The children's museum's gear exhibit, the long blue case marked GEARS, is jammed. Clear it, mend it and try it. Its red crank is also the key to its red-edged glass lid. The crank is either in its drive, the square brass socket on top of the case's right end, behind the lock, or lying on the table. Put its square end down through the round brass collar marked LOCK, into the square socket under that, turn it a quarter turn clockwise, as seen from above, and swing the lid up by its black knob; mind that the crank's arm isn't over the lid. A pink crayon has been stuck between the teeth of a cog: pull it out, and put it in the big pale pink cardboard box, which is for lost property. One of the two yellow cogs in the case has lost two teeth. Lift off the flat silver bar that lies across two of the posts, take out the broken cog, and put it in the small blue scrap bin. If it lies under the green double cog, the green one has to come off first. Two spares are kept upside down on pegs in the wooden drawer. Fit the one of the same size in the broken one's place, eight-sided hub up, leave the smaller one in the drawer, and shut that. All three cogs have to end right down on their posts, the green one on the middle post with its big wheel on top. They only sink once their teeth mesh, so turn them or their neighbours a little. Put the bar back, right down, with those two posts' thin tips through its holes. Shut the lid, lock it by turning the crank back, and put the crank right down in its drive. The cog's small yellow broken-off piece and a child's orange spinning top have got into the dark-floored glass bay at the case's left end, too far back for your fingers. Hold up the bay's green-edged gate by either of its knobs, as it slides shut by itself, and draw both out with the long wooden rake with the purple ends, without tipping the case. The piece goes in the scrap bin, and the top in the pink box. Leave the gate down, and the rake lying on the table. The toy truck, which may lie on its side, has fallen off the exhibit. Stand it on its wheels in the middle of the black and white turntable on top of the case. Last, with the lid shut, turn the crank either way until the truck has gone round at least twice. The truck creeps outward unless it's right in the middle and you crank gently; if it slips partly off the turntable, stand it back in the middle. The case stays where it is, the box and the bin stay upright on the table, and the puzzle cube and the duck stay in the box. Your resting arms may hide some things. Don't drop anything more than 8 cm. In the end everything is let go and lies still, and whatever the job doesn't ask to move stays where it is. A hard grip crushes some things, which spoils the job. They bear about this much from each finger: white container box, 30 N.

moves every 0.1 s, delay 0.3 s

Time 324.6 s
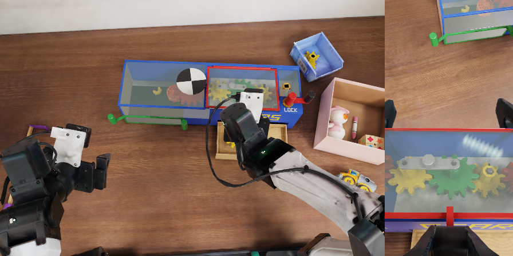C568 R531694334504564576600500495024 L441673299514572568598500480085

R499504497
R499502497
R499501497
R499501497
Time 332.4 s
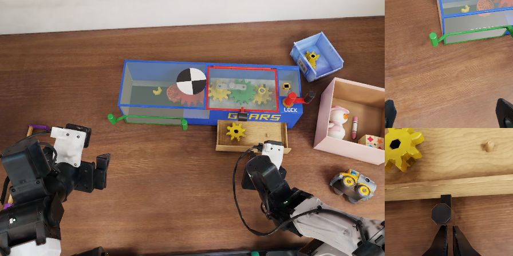C568 R540719309491574567598518492007 L441673299514572568598500480085

R497490535503498500500
R497490526503498501500
R497490524503498501500
R497490524503498501500
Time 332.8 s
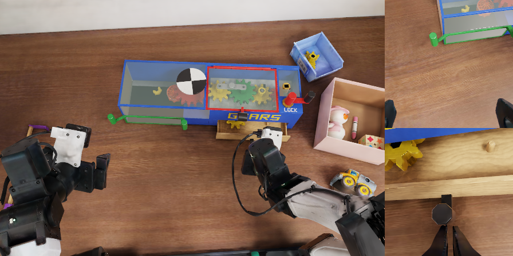C568 R541719318491574567598518493007 L441673299514572568598500480085

R497490525503499501500
R497490523504499501500
R497490520504499501500
R496493516502499501500
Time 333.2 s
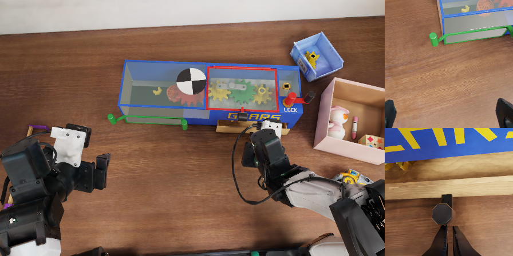C568 R541719323491574566598518494007 L441673299514572568598500480085

R496495512
R495498510501499501500
R496497509
R497496509
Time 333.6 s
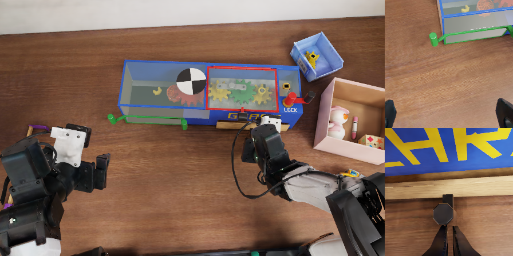C568 R541720325490574566598518495007 L441673299514572568598500480085

R496493509
R496493510
R497493509
R497493509
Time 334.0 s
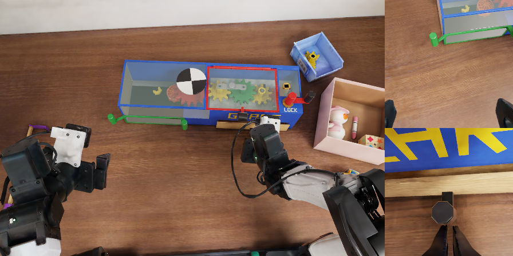C568 R541721325490575565598518495007 L441673299514572568598500480085

R497494508
R498495507
R499496505
R499496504
R499496503
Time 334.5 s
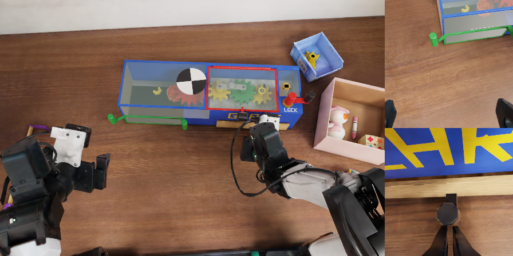C568 R540720327489575566598518495007 L441673299514572568598500480085

R499497503
R499496503
R499497503
R499497503
R499497503
R499497503
R499497503
R501495490499501500500
R503494476498502499500
R502490469
R504494463498502499500
R507491465496505498500
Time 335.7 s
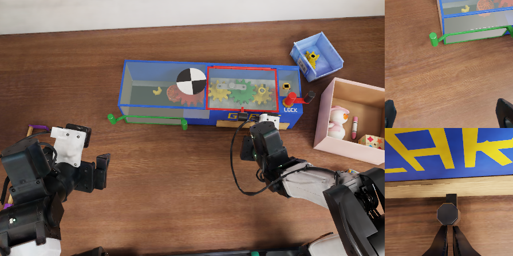C568 R540717326489574566598518495007 L441673299514572568598500480085

R508482473496507499500
R518467484495514500527
R526455494494520500527
R530450496493524500512
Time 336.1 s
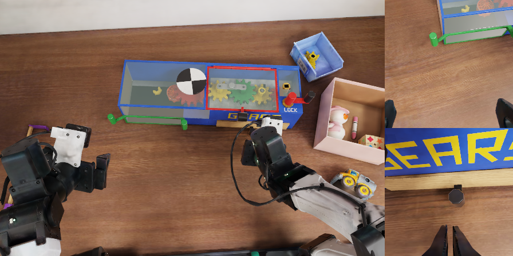C568 R540710319490575566598518494007 L441673299514572568598500480085

R531451497492525500500
R529459497490525499500
R528465497488525498500
R527478508487525498500
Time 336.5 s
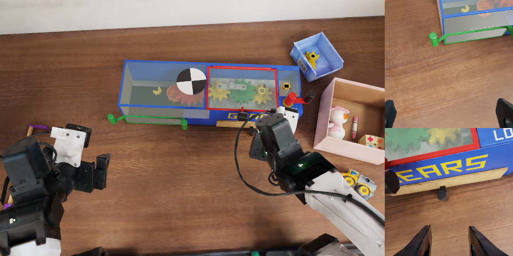C568 R545694318501580560596516478033 L441673299514572568598500480085

R526487519487524498500
R519499514491518498500
R517507516491515498500
R517511518490515497500
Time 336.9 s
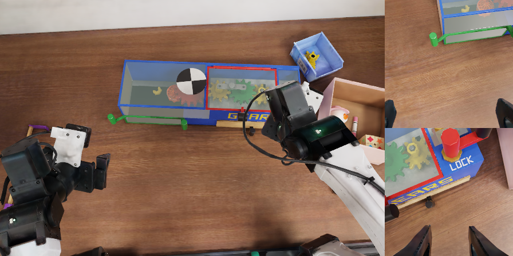C568 R554677322515587546587510452033 L441673299514572568598500480085

R518512524490515497500
R514514519490513498500
R512512513492511498500
R509511509493508498500
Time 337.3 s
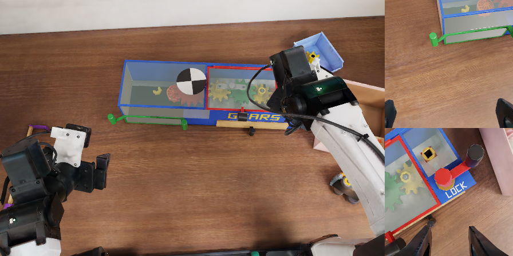C568 R557676331520590540581508441033 L441673299514572568598500480085

R508512505493507498500
R507513503492506498500
R507514501492506499500
R506515499493505499500
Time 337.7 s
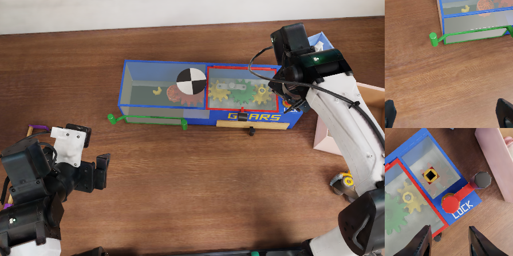C568 R559675340523591534575505434033 L441673299514572568598500480085

R505514498493505499500
R504514498493504499500
R504515498493504499500
R504516494493503499500
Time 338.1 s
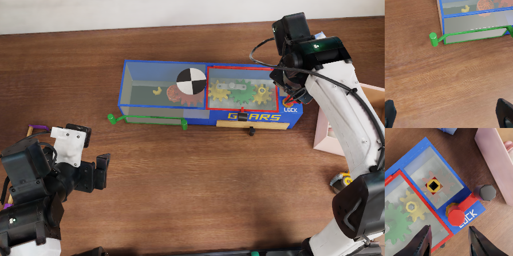C568 R561675343524592532573505431033 L441673299514572568598500480085

R503516491493503499500
R503515490493503498500
R503515490493503498500
R503515490493502498500
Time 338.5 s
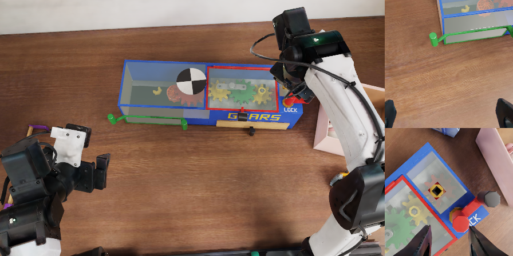C568 R561675345524592531572505431033 L441673299514572568598500480085

R502513492495502498500
R502509494496501499500
R502508494497501499500
R502507495497500499500
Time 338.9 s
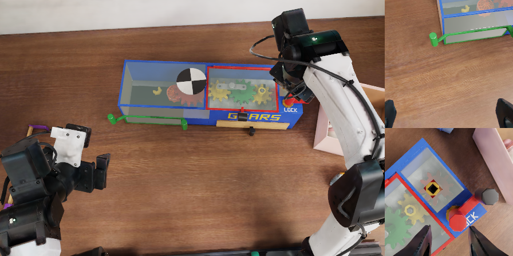C568 R561677344525593528571502429033 L441673299514572568598500480085

R501505497
R501502499
hold
hold
